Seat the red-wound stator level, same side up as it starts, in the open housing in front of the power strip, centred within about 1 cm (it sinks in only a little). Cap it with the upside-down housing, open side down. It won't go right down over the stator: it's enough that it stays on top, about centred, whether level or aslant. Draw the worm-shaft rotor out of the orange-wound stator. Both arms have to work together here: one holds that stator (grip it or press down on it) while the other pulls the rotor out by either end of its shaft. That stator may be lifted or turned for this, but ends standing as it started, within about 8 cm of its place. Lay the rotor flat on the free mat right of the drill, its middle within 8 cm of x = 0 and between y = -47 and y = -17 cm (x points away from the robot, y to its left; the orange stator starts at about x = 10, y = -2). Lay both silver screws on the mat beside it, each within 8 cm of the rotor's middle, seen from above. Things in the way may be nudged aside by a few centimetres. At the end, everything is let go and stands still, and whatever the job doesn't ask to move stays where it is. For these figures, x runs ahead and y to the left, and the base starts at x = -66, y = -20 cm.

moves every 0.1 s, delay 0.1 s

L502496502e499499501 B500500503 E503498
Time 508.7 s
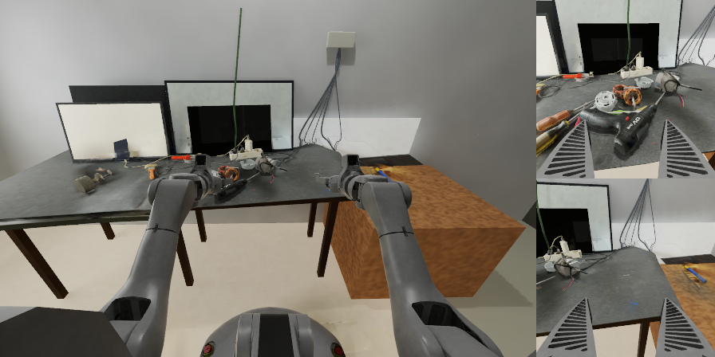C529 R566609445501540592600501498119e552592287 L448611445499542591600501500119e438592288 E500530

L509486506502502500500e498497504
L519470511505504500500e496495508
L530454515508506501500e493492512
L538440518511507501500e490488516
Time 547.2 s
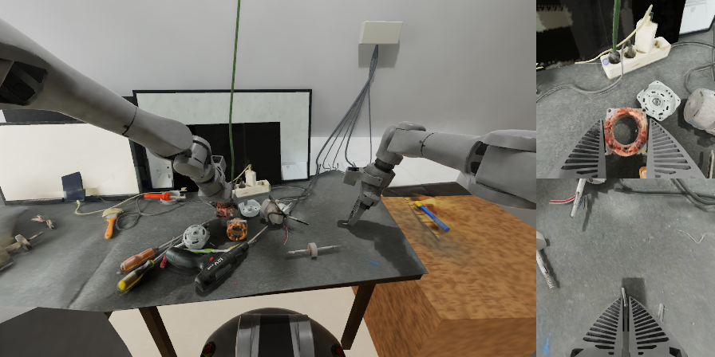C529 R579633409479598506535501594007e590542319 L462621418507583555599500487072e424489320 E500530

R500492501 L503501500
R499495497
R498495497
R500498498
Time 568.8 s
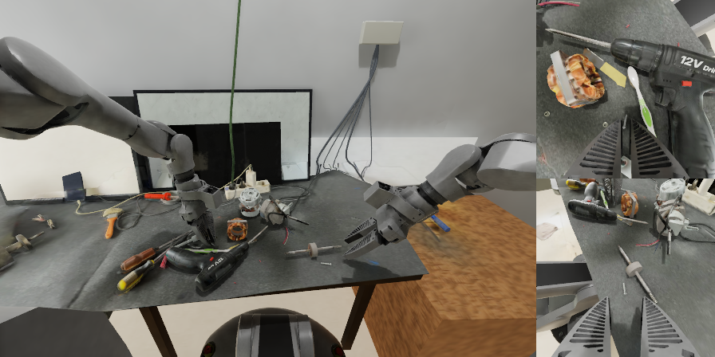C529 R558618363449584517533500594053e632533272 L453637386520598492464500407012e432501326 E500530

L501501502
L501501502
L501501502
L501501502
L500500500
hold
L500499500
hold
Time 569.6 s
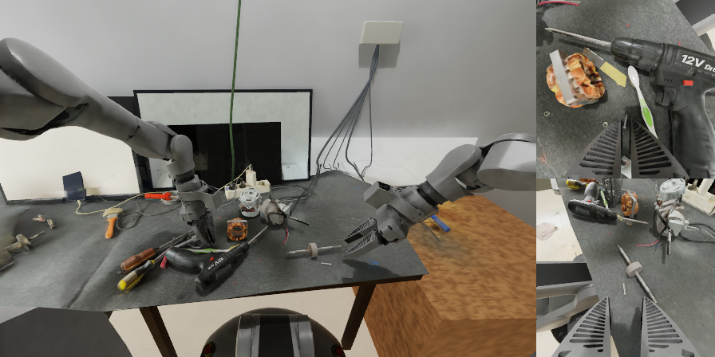C529 R558618363449584517533500594053e632533272 L453638387520598492464500407012e432502326 E500530

L500500501
L500501501
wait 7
L500501502
L500501502500500500488
L500501502500500500488
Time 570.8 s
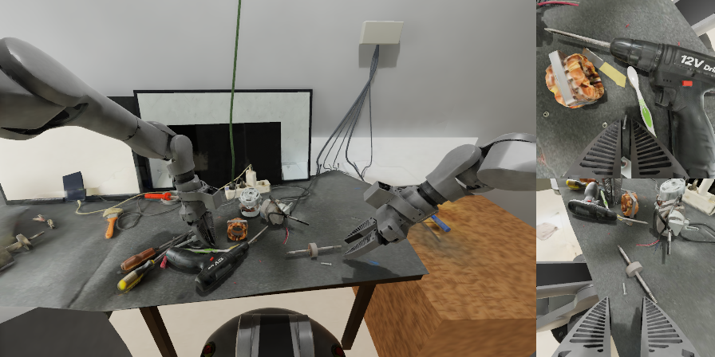C529 R558618363449584517533500594053e632533272 L453638386520598492464500407008e432501326 E500530

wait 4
L500499501
L500498502
L501494506
L501490510
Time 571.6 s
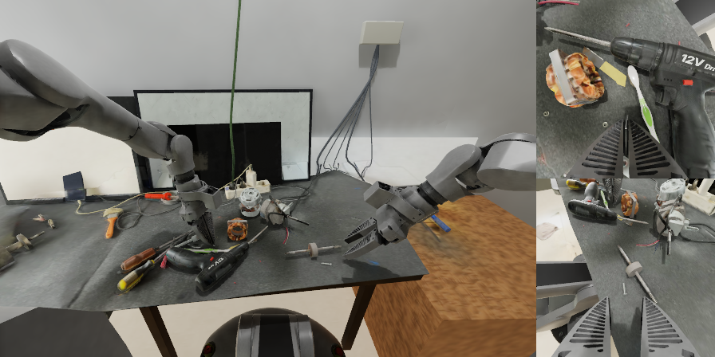C529 R558618363449584517533500594053e632533272 L453637387520598492464500407004e432502327 E500530

L502484510
L502480508
L502482505
L502486504
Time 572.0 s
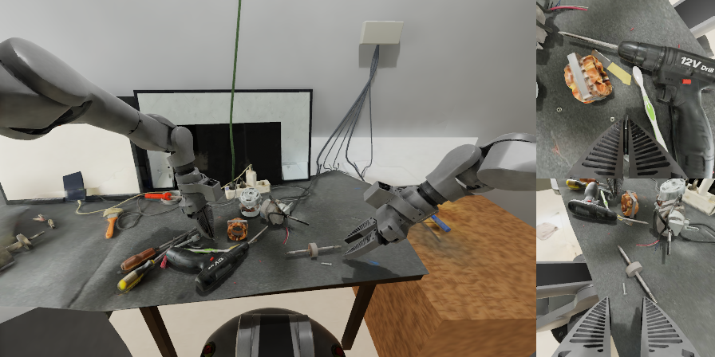C529 R558618363449584517533500594053e632533272 L453632390520598492464499407004e433501327 E500530

L502492501
L502496500
L501498500
L501498500
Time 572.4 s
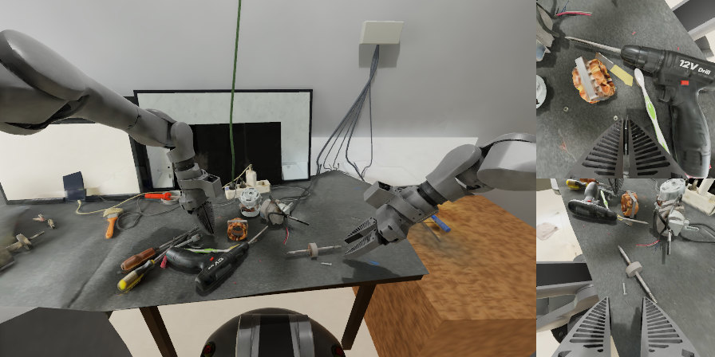C529 R558618363449584517533500594053e632533272 L453630390520598492464500407004e433499326 E500530

L501498500
L501498500
L501498500
L501498500
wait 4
L518488494500493500497
L537475488500486500497
L546473487500486500497
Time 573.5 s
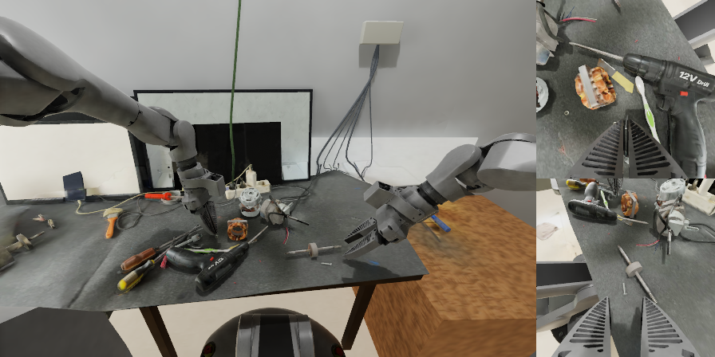C529 R558618363449584517533500594053e632533272 L458627388521598493471499404004e433495325 E500530

L547478487501487501497
L549487485501488501497
L550492483501489501497
L550499483500489501497
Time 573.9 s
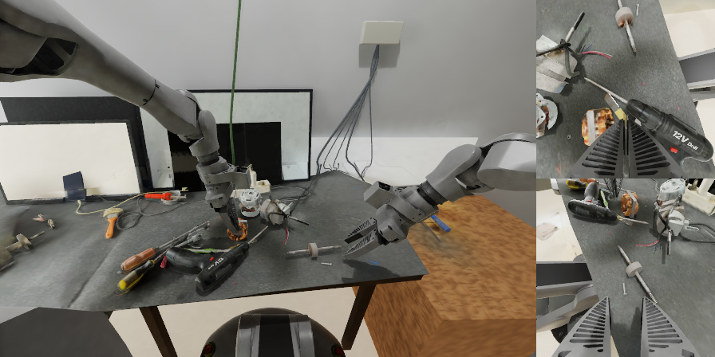C529 R558618363449584517533500594053e632533272 L479619382523597498491500400004e437482321 E500530

L549504483500489501497
L548511483500489502497
L548516481500489502497
L548519480500490501497
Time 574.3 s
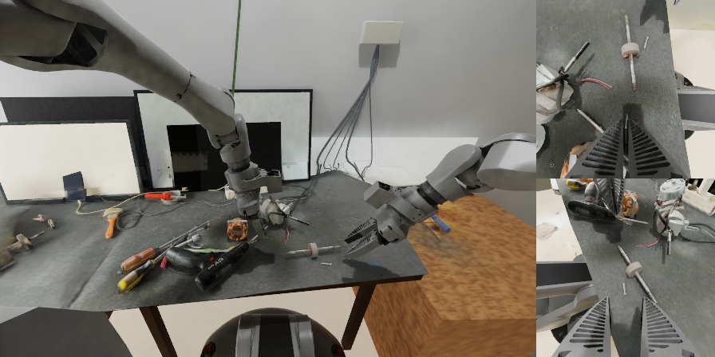C529 R558618363449584517533500594053e632533272 L500620376523597502508500400004e446480321 E500530

L547520479499490501497
L545522481499492501497
L542523485500494501497
L534523488500496501497
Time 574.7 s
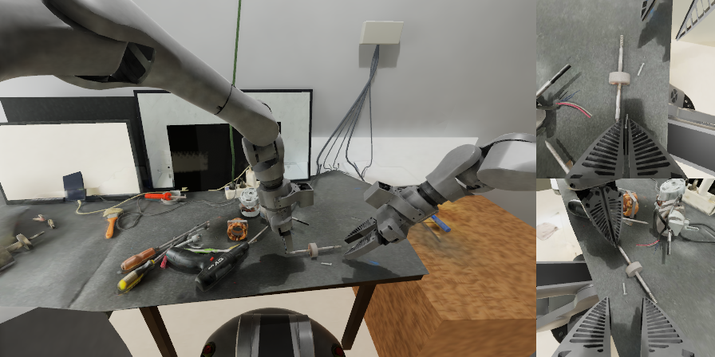C529 R558618363449584517533500594053e632533272 L520627368522597505522499402004e457484323 E500530

L527524490
L516519494
L508515497
L504509500
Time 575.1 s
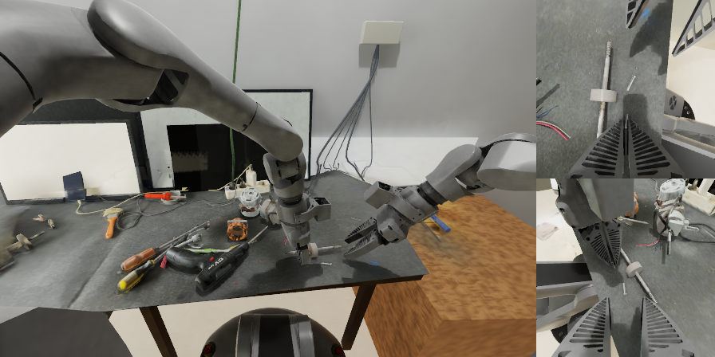C529 R558618363449584517533500594053e632533272 L529634364521598505524499403004e465491324 E500530

L502506501
L501503502
L501502503
L501501503
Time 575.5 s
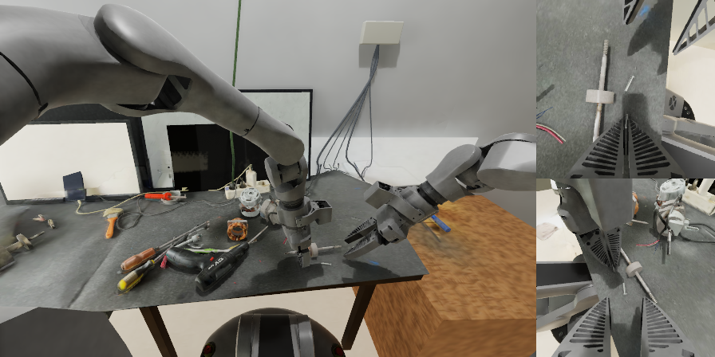C529 R558618363449584517533500594053e632533272 L530636364521598504524499403004e466492324 E500530

L501501503
L501501502
L500501502
L500501502
L501501502
L501501502
L500502502
L500502502
L501501502
L501501502
L501501502
L501501502
L501501502
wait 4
L499500500500500500514
L499499500500500500513
L500499500500500500510
hold
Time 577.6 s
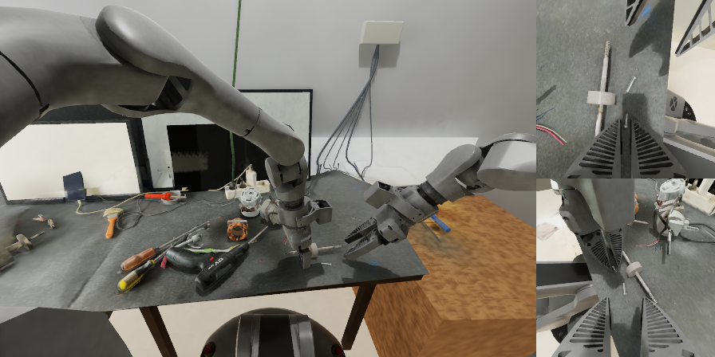C529 R558618363449584517533500594053e632533272 L530636364521598505525499403014e465492324 E500530

L497484499501500497500
L494470499502500494500
L488465498504500487540
L483467497505500482540
